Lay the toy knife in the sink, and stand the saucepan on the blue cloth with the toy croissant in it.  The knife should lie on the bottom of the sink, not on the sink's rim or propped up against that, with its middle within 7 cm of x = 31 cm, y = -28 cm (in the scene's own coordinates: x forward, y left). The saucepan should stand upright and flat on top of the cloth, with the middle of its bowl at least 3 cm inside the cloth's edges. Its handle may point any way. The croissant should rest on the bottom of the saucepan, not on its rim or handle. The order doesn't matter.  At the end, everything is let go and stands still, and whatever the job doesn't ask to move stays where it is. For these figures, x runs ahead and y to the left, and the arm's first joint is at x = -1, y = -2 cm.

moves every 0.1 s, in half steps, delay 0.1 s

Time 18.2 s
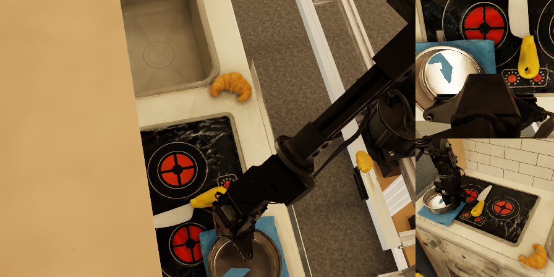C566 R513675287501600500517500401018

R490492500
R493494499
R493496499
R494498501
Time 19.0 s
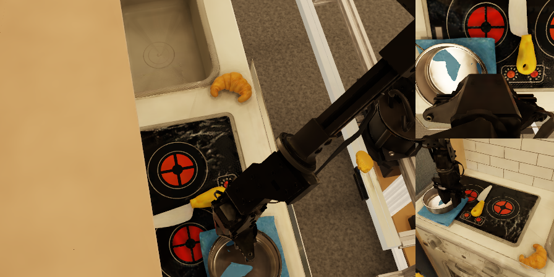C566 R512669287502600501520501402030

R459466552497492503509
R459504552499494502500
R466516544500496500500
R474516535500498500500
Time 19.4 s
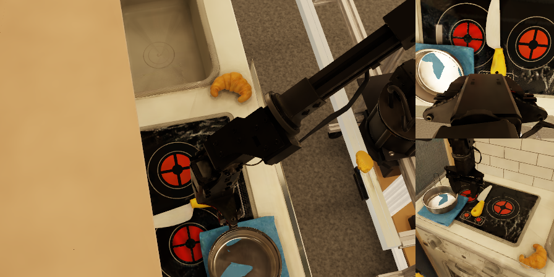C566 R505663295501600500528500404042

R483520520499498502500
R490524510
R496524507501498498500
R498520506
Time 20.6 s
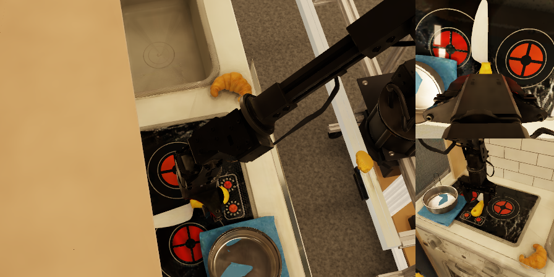C566 R501671299499600499533500406042

R503504503
R503502503
hold
hold
hold
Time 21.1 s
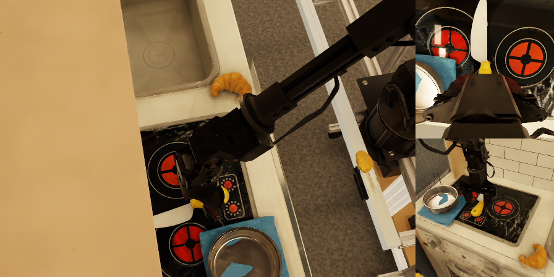C566 R501672299500600499532499405042

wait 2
R497514500
R496530499
R500534500
R503528500
R502514501501500498460
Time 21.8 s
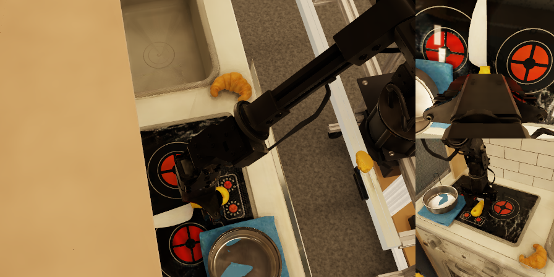C566 R500677299500600499532499405042

R502504501501500498460
R500500500500498500473
R500500500500498500476
R500500500500500500476
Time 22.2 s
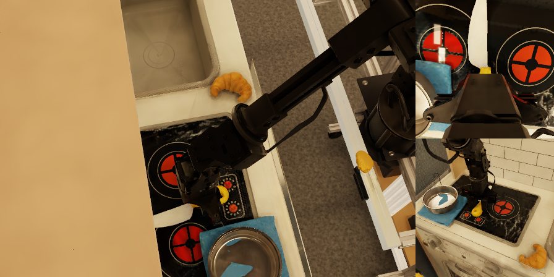C566 R501678299500600499532499405025

R501500498500500500476
R498480499
R494458498
R496440499
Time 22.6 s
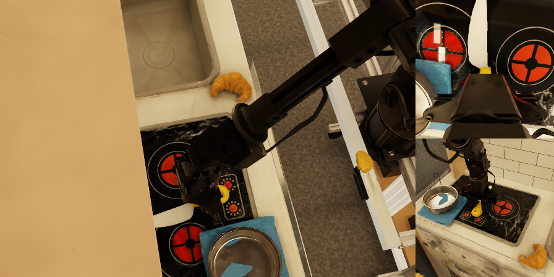C566 R501677300502600500533499405025

R491424495
R491448495
R491478498
R494492498
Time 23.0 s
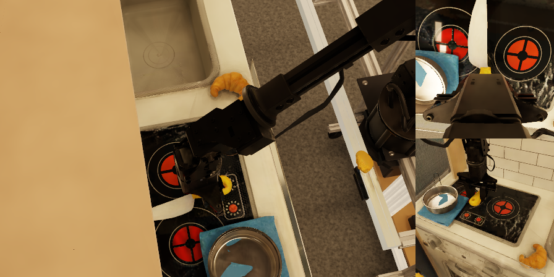C566 R501667299502600499533499406025

R496496499
R496496499
R496496499
R496496499
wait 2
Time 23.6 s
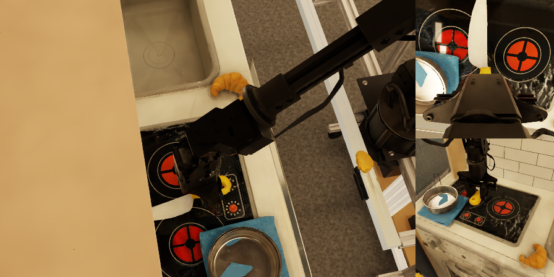C566 R501667299501600499533499406025

R491498529500514500490
R484498557500528500490
R479500576500536500490
R478500577502536501490
R484500557502528501490
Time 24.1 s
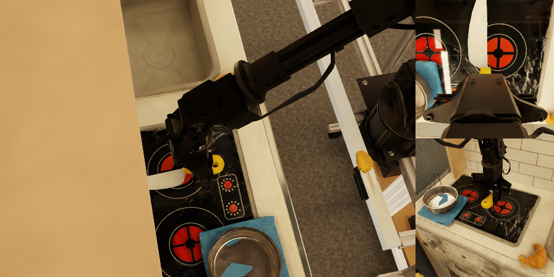C566 R498667309501600499516499401025

R487502557500526500490
R482502566500530500490
R484502560500528500490
R486504561501528498490
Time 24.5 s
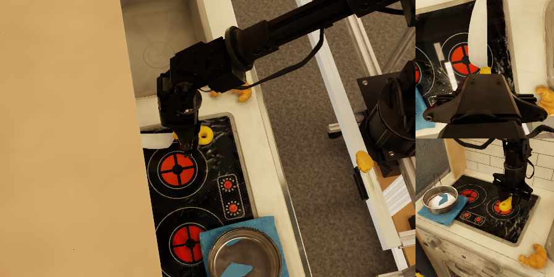C566 R494666321499600499497499400025

R484504567501532498490
R487504557500528500490
R487506559501528498490
R484506567500530497490
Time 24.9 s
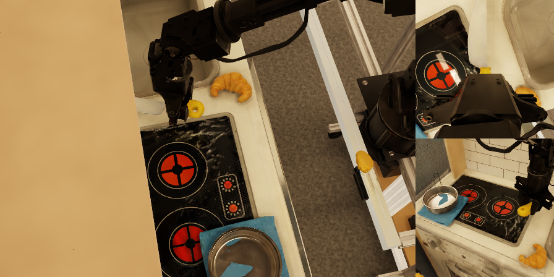C566 R491666332499600499477499403025

R487506557500526500490
R489508561500528500490
R484510567501532498490
R488510555500526497490
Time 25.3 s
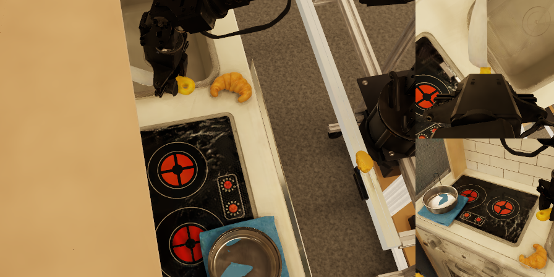C566 R487666343499600499459499409025

R490518559500526497490
R486522564500532500490
R489522554500526500490
R493536546500528497490
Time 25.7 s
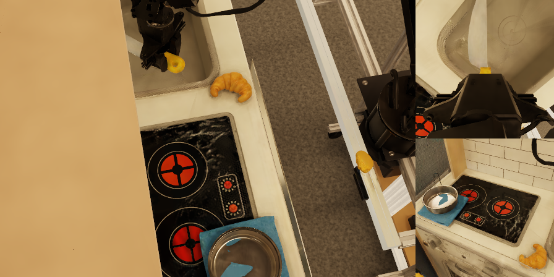C566 R484669355499600499442499419025

R490552544500532497490
R495546535500524500490
R500552518500516500490
R499558507500512500490
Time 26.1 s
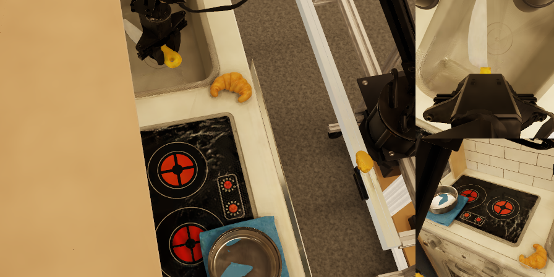C566 R483677362500600499428499431025

R502560501500508497490
R503544500
R503536500
R500530500
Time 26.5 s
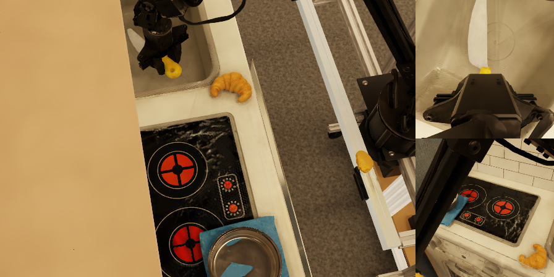C566 R483686362501600499425500434025

R502530501
R502526501
R500520500
R500514500
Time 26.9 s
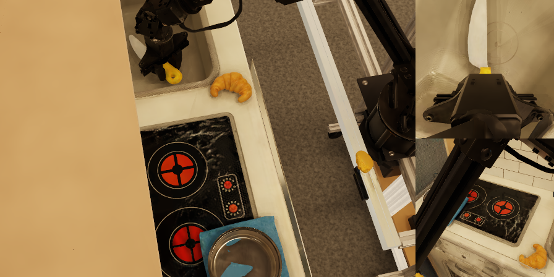C566 R483691362501600499424500434025

R499514502
R499516502
R500518500
R500512500
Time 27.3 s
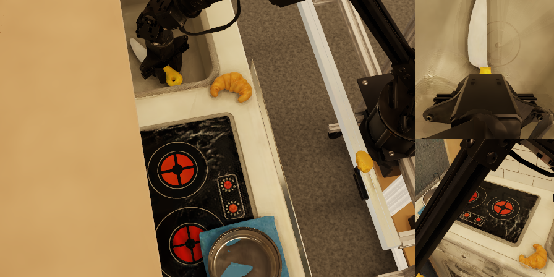C566 R483693362501600499424500434025

R500508500
R499504502
R499504502
R500504503
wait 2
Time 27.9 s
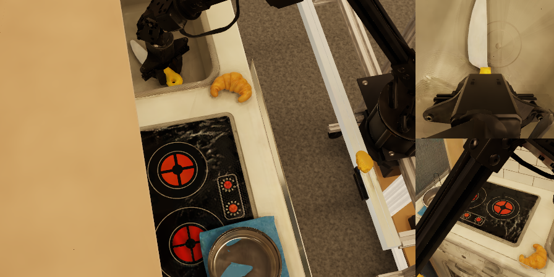C566 R483694362501600499424500435025

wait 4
R500500500500500500514
R500500500499502502514
R500500500500502500512
hold
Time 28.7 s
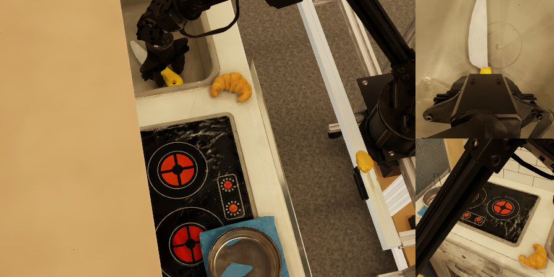C566 R483694362501600499424500435037

hold
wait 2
R500470500
R500442500
R498414499502488501500
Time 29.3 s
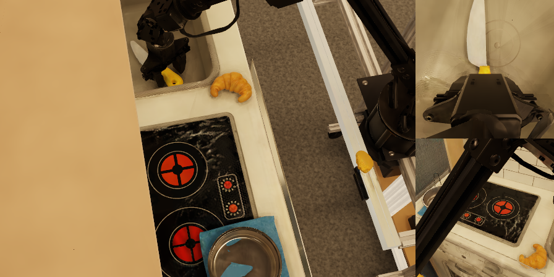C566 R483693362502600498424500435038

R497394500502478504500
R513394490502468504509
R532402483500464503509
R551434472500468500505
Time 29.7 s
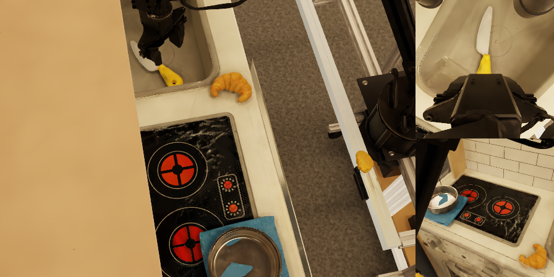C566 R484673362500600499436499423044

R559466466502472501500
R561482467500476500500
R559492466500476500500
R555498468500476503500
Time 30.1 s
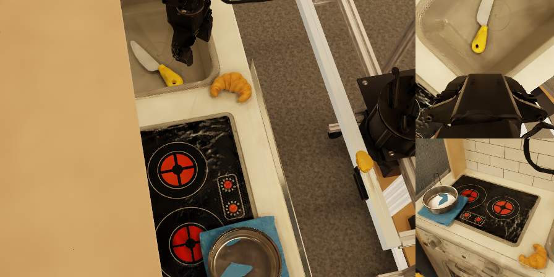C566 R495667357501600499449499414047

R548502470500478500500
R539502472500482500500
R528508479500484500500
R520514483500486500500
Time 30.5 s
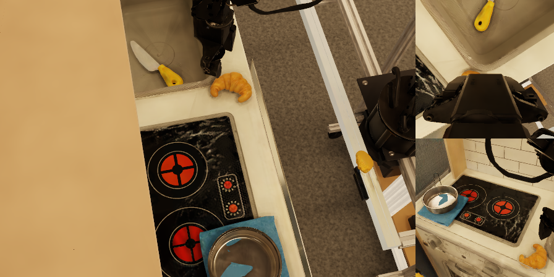C566 R506668352501600499463499407047

R516514487500490500500
R515512489500492500500
R512510489500492500500
R510510488500492500500
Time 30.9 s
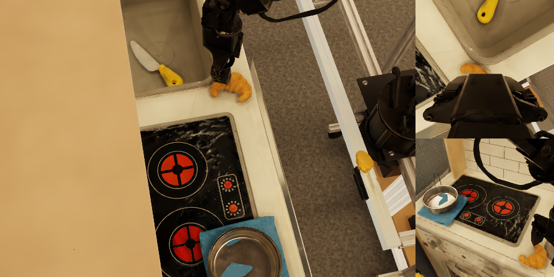C566 R509670351501600499468500405047

R510510488500492500500
R512510489500490500500
R508506491500492500500
R504502493
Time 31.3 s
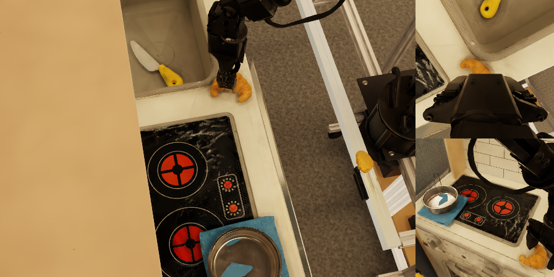C566 R510672350501600499471500404047

R499500494
R501500496
R501500496
hold
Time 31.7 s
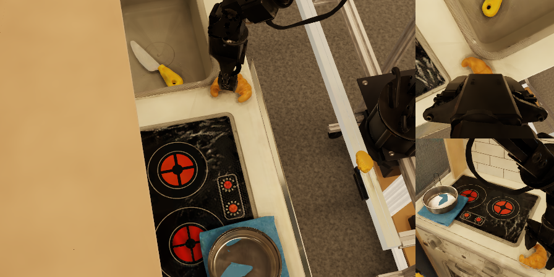C566 R511672349501600499473500404047

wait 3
R500518500
R501534498
R504534498
R505532497
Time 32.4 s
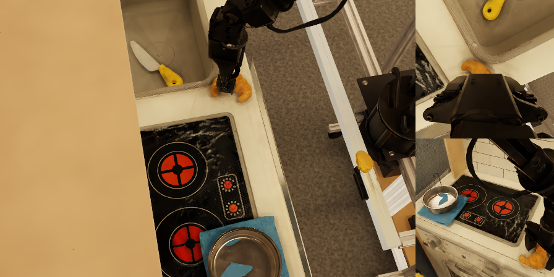C566 R510675349498600500473500404047

R504518498498500499460
R504508498498500499460
R501504498498502499468
R503504500498502499471
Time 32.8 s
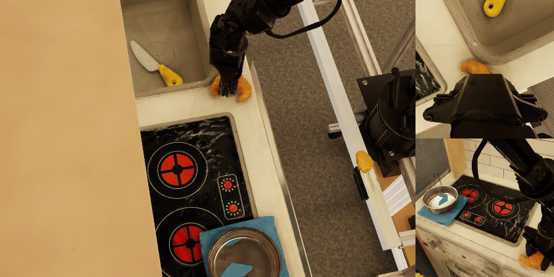C566 R511678349499600500474500403030

R502504501498502499471
R500504500498502499472
R499482502
R497460503
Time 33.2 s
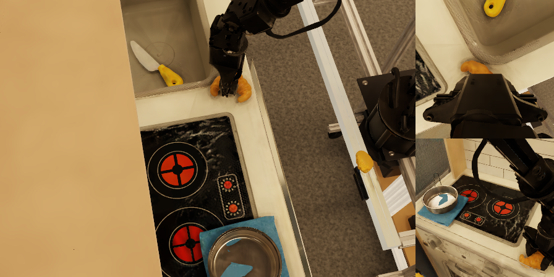C566 R511678349499600500474500403030

R495440503
R491426505
R492448506
R492478506
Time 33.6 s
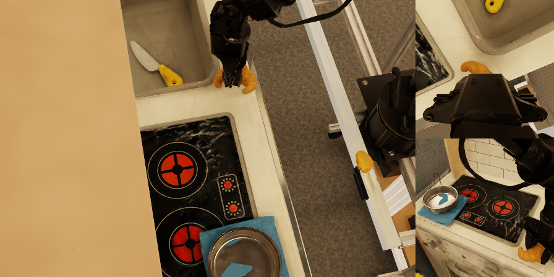C566 R512670348503600498474499403030

R495492503
R496494502
R496492505
R496494505
R497496503
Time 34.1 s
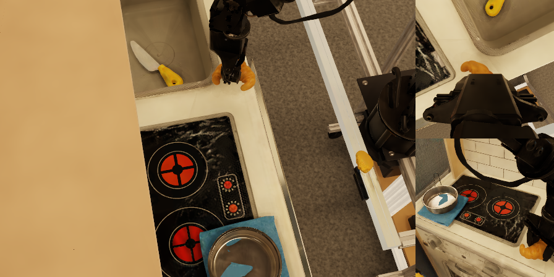C566 R511668348501600499474499403030

R499496502
hold
hold
hold
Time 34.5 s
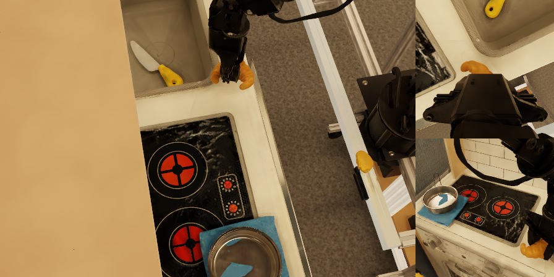C566 R511667349501600499474499403030

hold
R502486473
R505472447
R504480457
R505492450
R511496436
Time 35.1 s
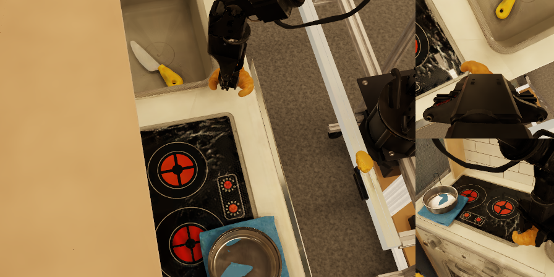C566 R510662342499600499473499404030

R509494420500494497490
R508496447500494497490
R508500447500494497490
R508502434
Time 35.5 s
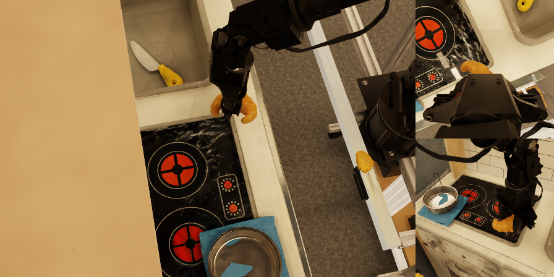C566 R511661331499600499473499404030

R509502420
R509502445501494498490
R509504448
R509504435
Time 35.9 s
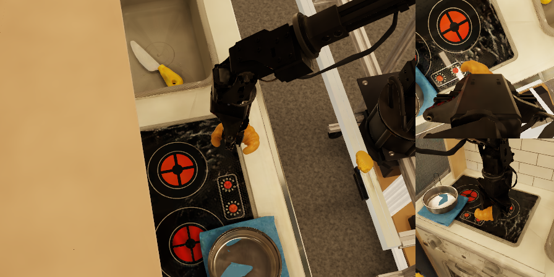C566 R511661318499600499472499404030

R510504422500494497490
R506504448500494497490
R504504449
R505506434
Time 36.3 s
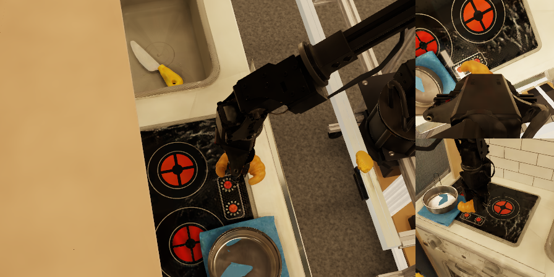C566 R512660307499600499473499404030

R507506420501494498490
R506504445501494498490
R506506448
R505508437
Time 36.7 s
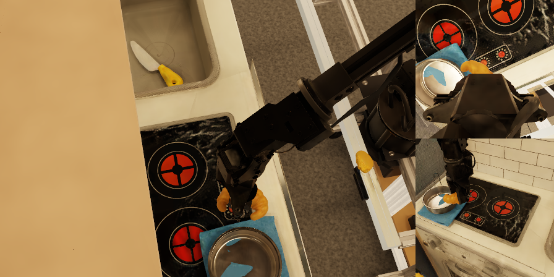C566 R513661295499600499473499404030

R507510423
R508510447
R506524455
R506536455
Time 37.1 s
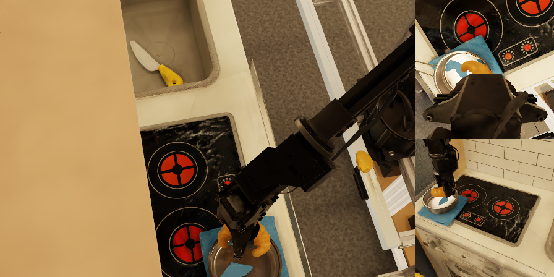C566 R513662284500600499473499404030

R506538455
R504530464
R504530483
R504530493
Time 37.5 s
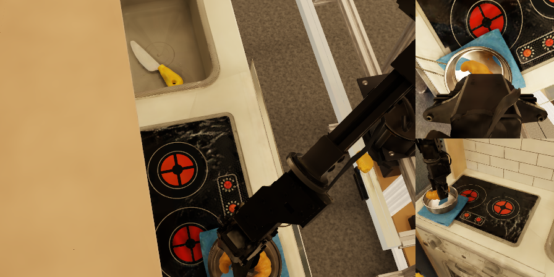C566 R514667278501600500473500404030

R503528497
R506526499
R506524499
R506518499
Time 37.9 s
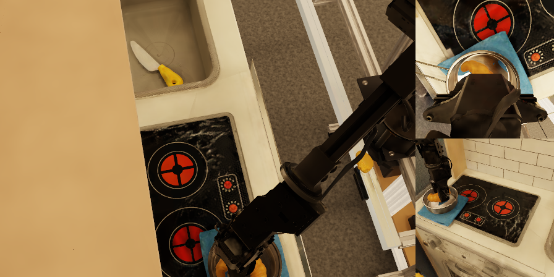C566 R512671276499600499474499404030

R507518501
R507520501
R507522501
R509518502
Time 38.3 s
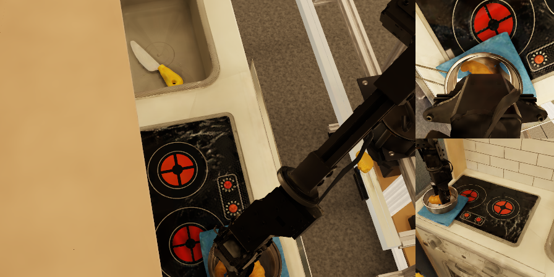C566 R512674276499600499474499404030

R507512501
R507508501
R507506501
R506506502
R507506501
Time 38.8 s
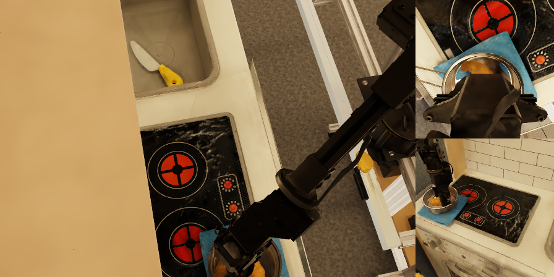C566 R512675276500600499474499404030

R504504501
R503504500
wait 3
R502502501500500500514
R502502501500500500511
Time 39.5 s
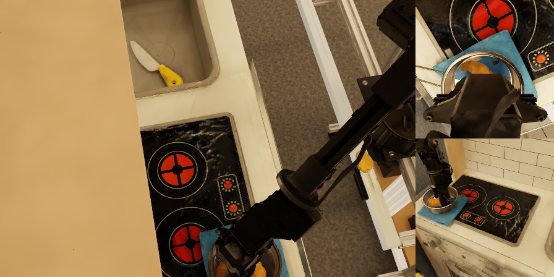C566 R513675276500600499474499404030

R502502501501500498509
hold
R497496497
R498496499
R493486496
R486476491
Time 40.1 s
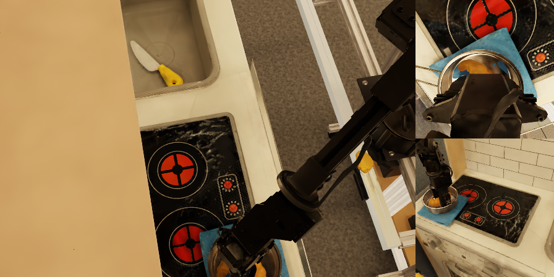C566 R514676276501600500474500403040

R487438494
R491408498
R492398525496500505516
R495404550496500505516
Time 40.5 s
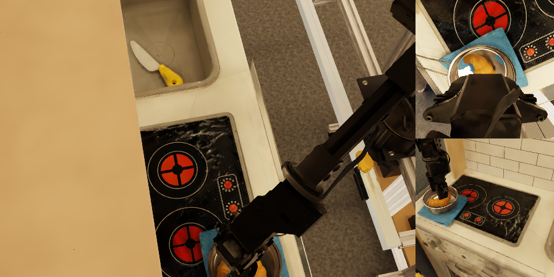C566 R514665276503600501475502403044

R493440549496502505509
R493476536
R498492527
R499496523
